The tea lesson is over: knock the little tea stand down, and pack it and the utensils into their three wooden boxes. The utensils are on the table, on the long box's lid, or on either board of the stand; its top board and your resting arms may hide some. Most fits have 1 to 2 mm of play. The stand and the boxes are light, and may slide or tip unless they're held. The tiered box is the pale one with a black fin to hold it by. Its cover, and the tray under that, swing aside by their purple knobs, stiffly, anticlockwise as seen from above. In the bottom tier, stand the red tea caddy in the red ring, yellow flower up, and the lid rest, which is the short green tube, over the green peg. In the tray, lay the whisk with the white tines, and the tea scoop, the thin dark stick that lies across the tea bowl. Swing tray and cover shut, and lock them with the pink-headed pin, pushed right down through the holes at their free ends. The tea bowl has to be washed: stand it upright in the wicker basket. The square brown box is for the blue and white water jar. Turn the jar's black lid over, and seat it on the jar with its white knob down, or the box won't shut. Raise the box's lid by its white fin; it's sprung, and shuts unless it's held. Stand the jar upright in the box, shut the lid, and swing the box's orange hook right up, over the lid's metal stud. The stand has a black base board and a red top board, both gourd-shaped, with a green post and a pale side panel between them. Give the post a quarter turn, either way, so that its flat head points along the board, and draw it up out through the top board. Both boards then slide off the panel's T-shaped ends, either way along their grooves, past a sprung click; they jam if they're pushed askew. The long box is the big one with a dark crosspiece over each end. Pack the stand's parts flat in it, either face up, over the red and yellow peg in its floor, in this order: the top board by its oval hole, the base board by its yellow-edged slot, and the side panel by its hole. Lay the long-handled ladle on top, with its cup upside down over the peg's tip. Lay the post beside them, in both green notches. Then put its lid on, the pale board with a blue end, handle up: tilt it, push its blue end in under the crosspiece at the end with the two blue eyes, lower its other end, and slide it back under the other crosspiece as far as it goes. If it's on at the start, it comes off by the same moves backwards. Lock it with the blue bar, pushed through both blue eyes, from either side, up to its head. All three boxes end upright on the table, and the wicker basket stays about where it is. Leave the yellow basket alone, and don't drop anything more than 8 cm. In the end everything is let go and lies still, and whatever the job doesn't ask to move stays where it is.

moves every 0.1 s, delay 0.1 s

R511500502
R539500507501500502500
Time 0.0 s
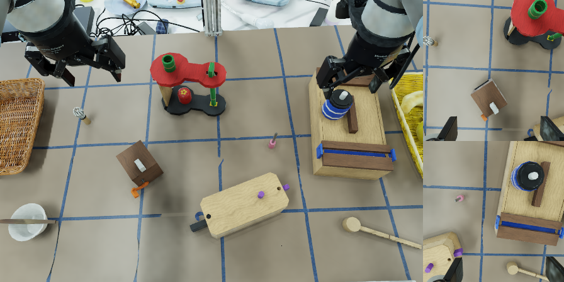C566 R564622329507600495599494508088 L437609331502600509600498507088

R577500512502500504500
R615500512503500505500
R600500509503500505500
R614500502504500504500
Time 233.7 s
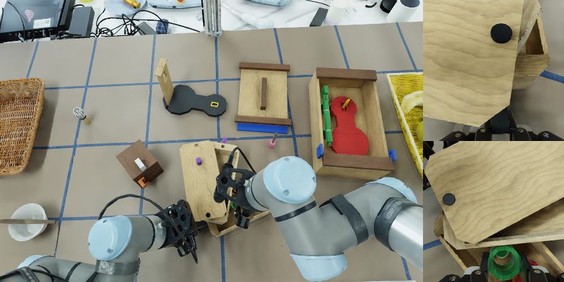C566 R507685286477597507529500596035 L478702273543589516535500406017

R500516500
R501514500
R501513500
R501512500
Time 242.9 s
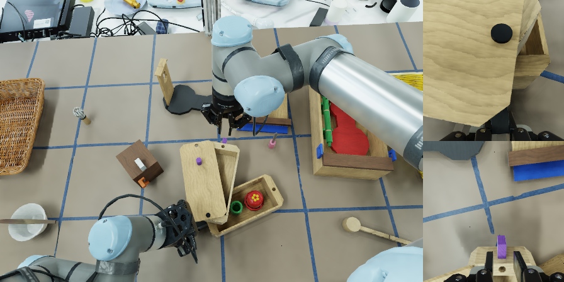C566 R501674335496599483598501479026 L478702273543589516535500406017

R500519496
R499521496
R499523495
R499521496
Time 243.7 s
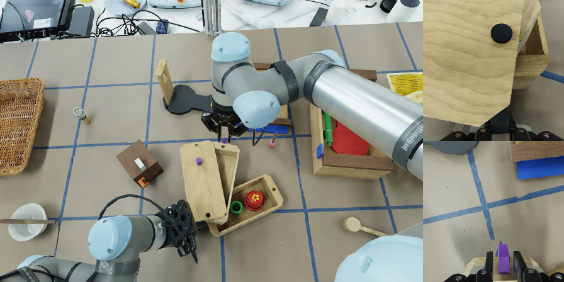C566 R500683333496599483598501479026 L478702273543589516535500406017

R500511498
R500505498500500500474
R500502499500500500474
R500500499500500500474
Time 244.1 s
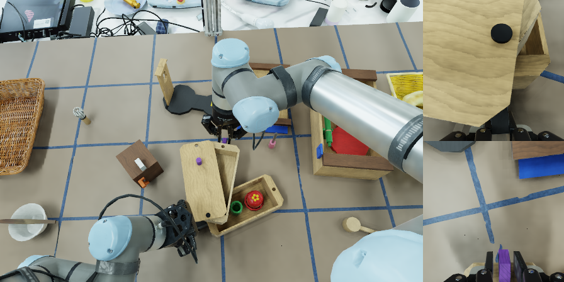C566 R500686333496599483598501479026 L478702273543589516535500406017

hold
R500499499499500500487
R500499499499500500487
R506499498499503500487
R512499497500506500490
R517499495500509500490
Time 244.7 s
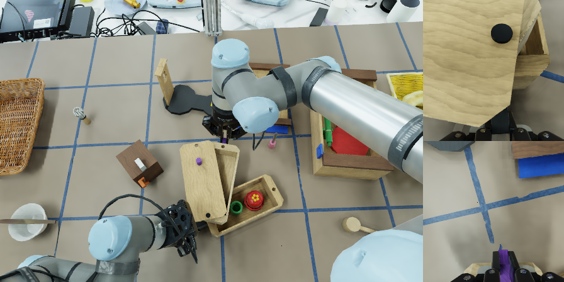C566 R500686332496599483598500479013 L478702273543589516535500406017

R520499495500510500490
R521499493500511500490
R522499493500512500490
R523499492500512500490
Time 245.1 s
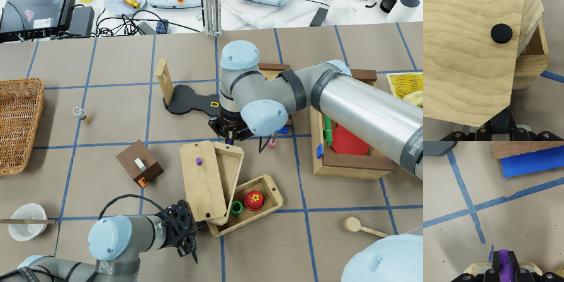C566 R505686331495599484596500471013 L478702273543589516535500406017

R522499492500512500490
R522499491500512500490
R522499490500512500490
R522499490500512500490
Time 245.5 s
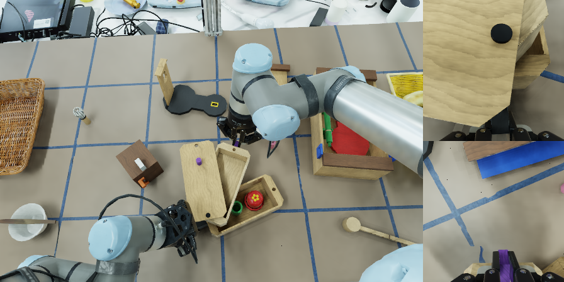C566 R510686330493599484592500462013 L478702273543589516535500406017

R521499490499512500490
R521499489499512500490
R521499488499512500490
R521499487500512500490
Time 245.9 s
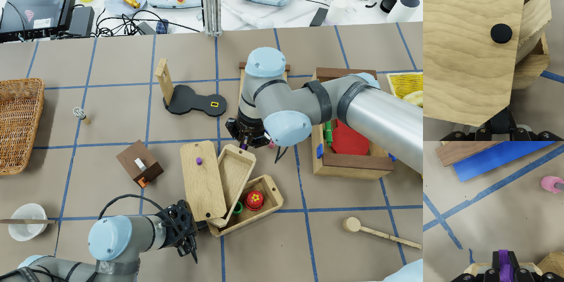C566 R515686327492599485588500453013 L478701273543589516535500406017

R520499488500512500490
R520499487500512500490
R519499486500512500490
R519499486500512500490
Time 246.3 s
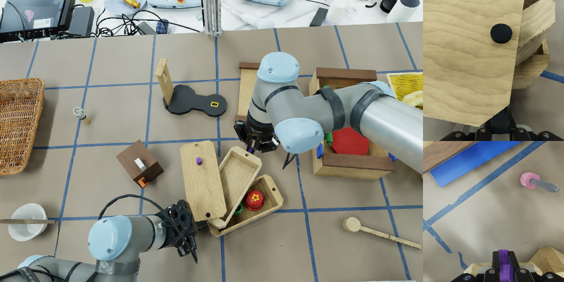C566 R520686324490599486583500444013 L478701273543589516535500406017

R518499486500512500490
R518499485500512500490
R518499484500512500490
R518499484500512500490
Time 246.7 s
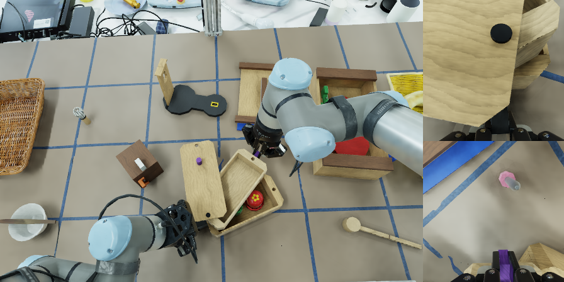C566 R524686321489599487577500436013 L478701273543589516535500406017

R517499484500512501490
R516499483500512501490
R516499483500512501490
R516499482500512500490
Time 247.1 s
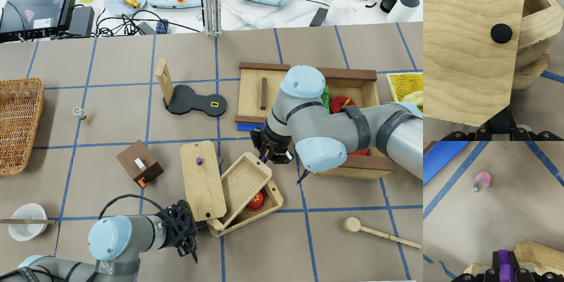C566 R528686317488599488570500429013 L478701273543589516535500406017

R515499483500512500490
R515499482500512500490
R514499481500512500490
R514499481500512500490
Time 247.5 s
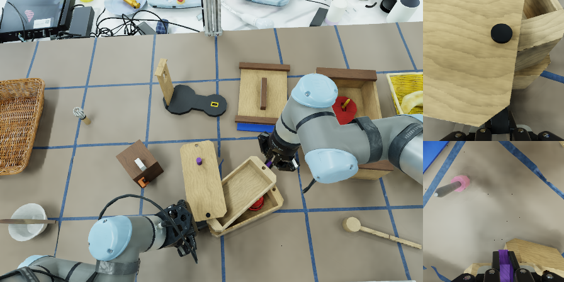C566 R532686313486599489563500422013 L478702273543589516535500406017

R513499481500512500490
R512500482500511500490
R511500483500510500490
R509500484500509500490
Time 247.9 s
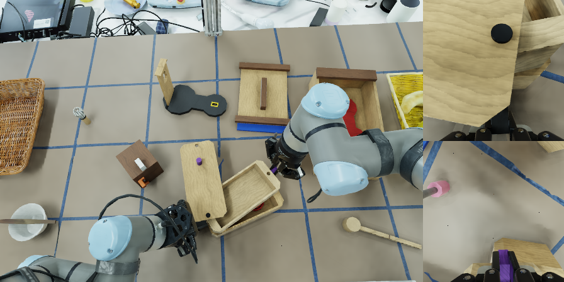C566 R535686309486599491555500416013 L478702273543589516535500406017

R508500485500509500490
R507500486500508500490
R506499487499507501490
R505499489499506501490
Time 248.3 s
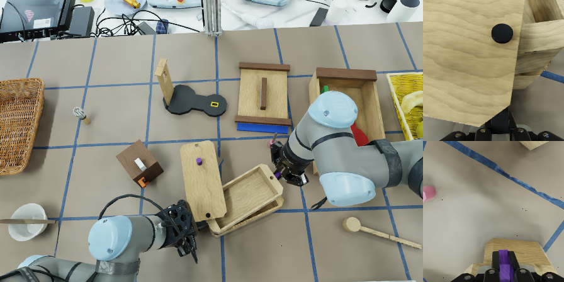C566 R537686305485599492549500413013 L478702273543589516535500406017

R505499490499505501490
R504500491500505500490
R503500491500505500490
R503500492500504500490
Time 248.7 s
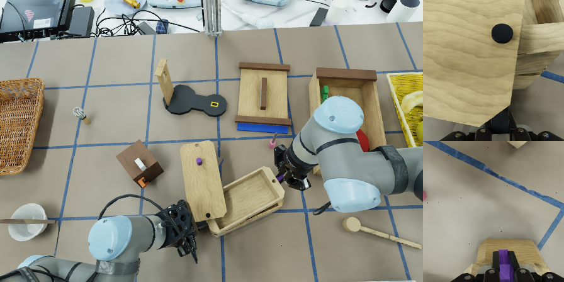C566 R539686303484598492545500411013 L478702273543589516535500406017

R503500493500504500490
R502499493500503500490
R502499493500503500490
R502499494
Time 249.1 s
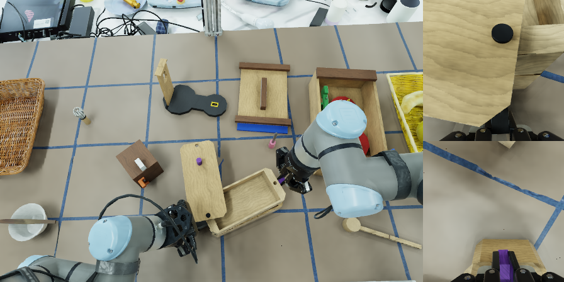C566 R539686301484599493542500409013 L478702273543589516535500406017

R502500494500503500490
R502500495
R501500495
R501500495499502501490
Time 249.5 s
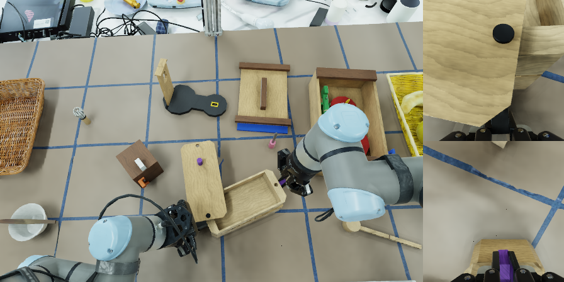C566 R540686300484599494540500408013 L478702273543589516535500406017

R501499495499502501490
R501499495499503501490
R501499495
R501500495
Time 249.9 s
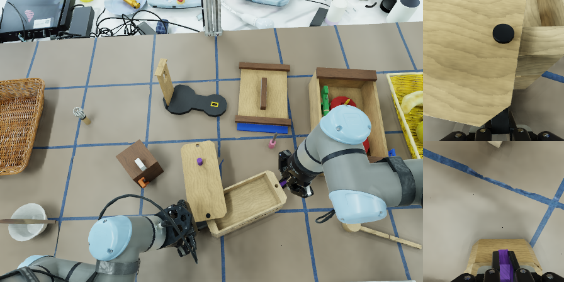C566 R540686299484599494538500408013 L478702273543589516535500406017

R501500496500502500490
R501500496
R501500497
R501500497
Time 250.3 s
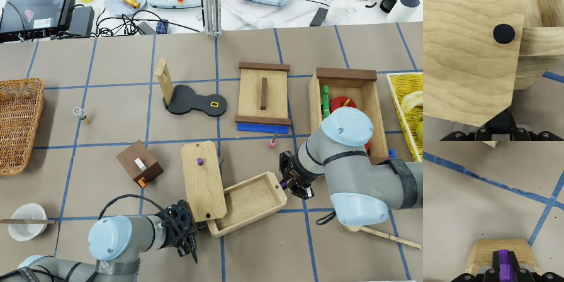C566 R540686298484598494537500407013 L478702273543589516535500406017

R501500498
R500500498
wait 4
R500500498500501500514 L501500500500500500520
R500500498500501500512 L501500500500500500520
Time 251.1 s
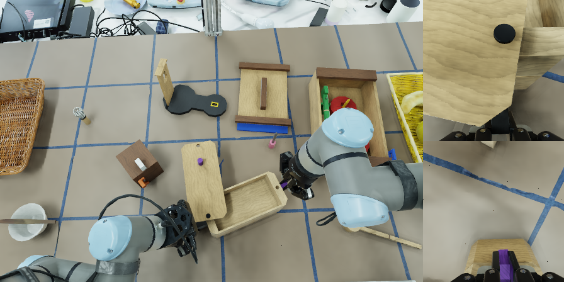C566 R541686298484599494536501407013 L478702273543589516535500406017

R500500498500501500512 L501500500500500500520
R500500498499500500512 L501500500500500500520
R501493500500500500540 L500500499500500500511
R502487501500500500540
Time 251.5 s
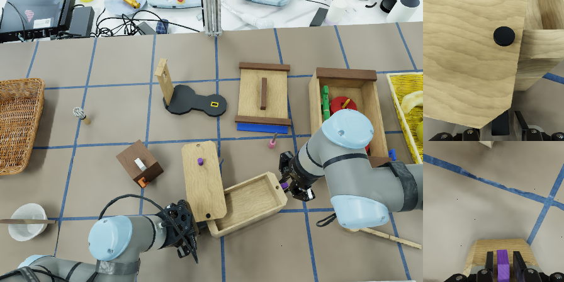C566 R541686298484599494536500407025 L478701273543589516535500406037

R503482502500500500540
R504479503500500500540
R504480503500500500533
R503485502500500500517 L498497499
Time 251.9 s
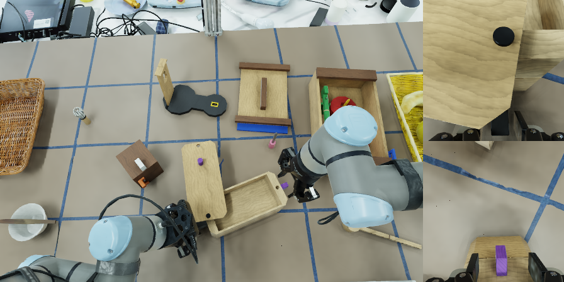C566 R541683298484598494535500406061 L478701273543589516535500406037

R502490502500500500509 L496494499
R501494502500500500509 L495491498
R501496502 L494490498
R501497501 L494490498
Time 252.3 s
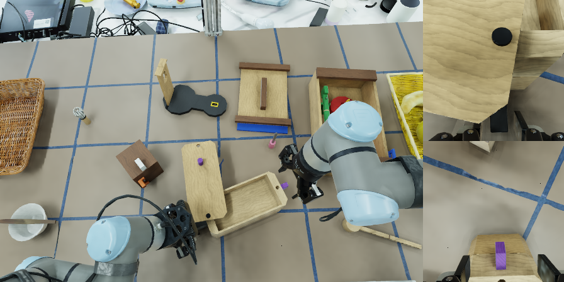C566 R541680298484598493535500406074 L478700273543589516535500406037

R501498501 L495490498
R500498501 L496492499
R500498501 L496492499
R500498501 L496493499
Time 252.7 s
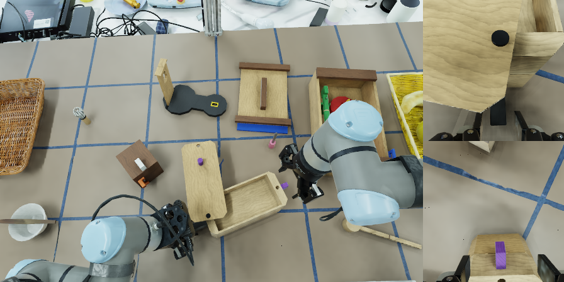C566 R542680298484598493535500406074 L477698272543589516535500406037

R500498501 L496493499
R500499502 L496494499
R500499502 L497494499
L497495499
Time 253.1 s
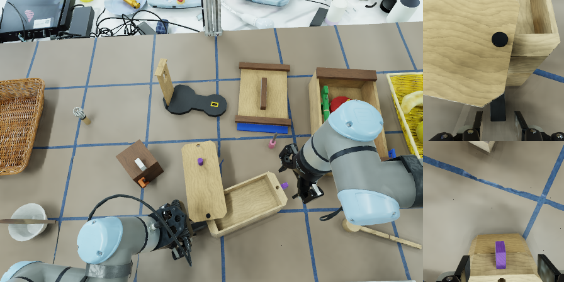C566 R542680298484598494535500406074 L476696272543589516535500406037

L498496499
L498496499
L498496499
L498496500
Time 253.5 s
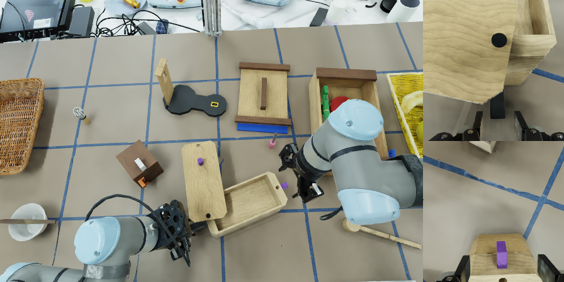C566 R542680298484598494535500406074 L475695272543589516535500406037

L498496500
L498497500
L498497500
L498496500
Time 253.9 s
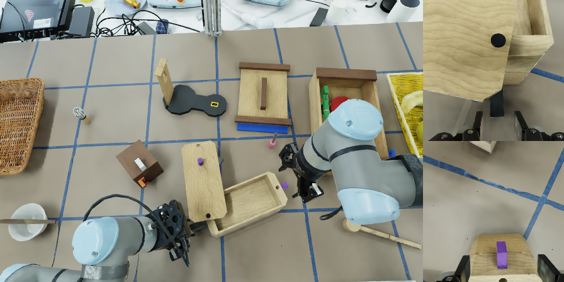C566 R542680298484598494535500406074 L475694271543589516535500406037

L498496500
L498496500
L498497500
L498497500
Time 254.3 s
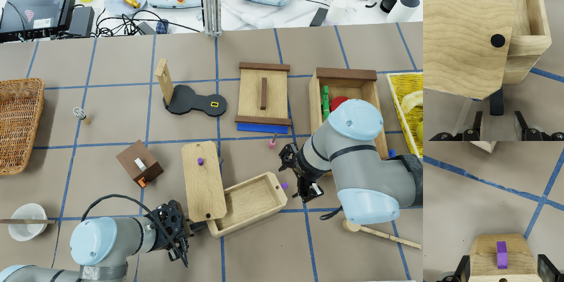C566 R542680298484598494535500406074 L474693271543589516535500406037

L499498501
hold
hold
R499499503
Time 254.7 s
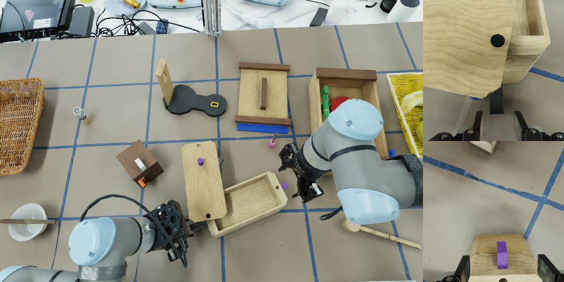C566 R542680298484598494535500406074 L474693271543589516535500406037

R497496513500502500500
R492492528500504499500
R486488547499507497500
R478486566499510496500
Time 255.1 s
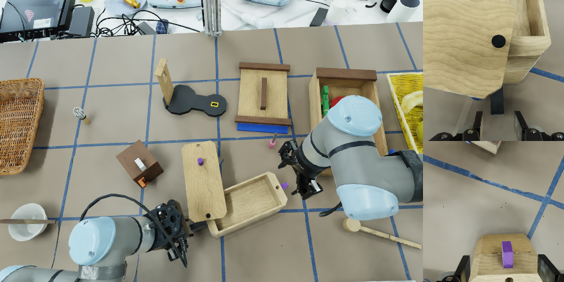C566 R541679301484599494534500406074 L474693271543589516535500406037

R469485583498513495500
R459487597499515494500
R448491606499518494500
R438498612499519493500
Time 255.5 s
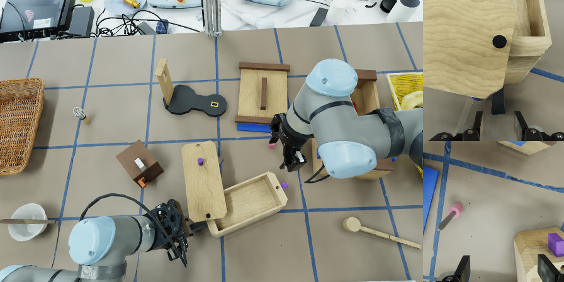C566 R534675320487599494525498403074 L474693271543589516535500406037

R449501586499515495500
R442507586500516494500
R434513584500517494500
R424520587501518494500
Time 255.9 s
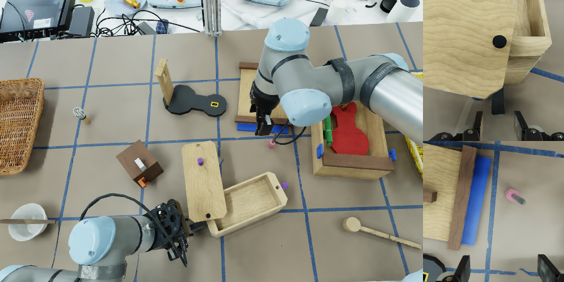C566 R521675343492600495510496401074 L474693271543589516535500406037

R415527586501520494500
R412533579502519494500
R413536569502519495500
R418537556502517496500
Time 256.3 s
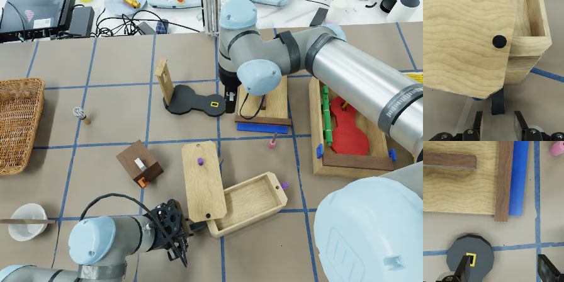C566 R502680364496600497494497400074 L474693271543589516535500406037

R427536544502515496500
R440532532502512497500
R456525521502509498500
R471517512501506499500
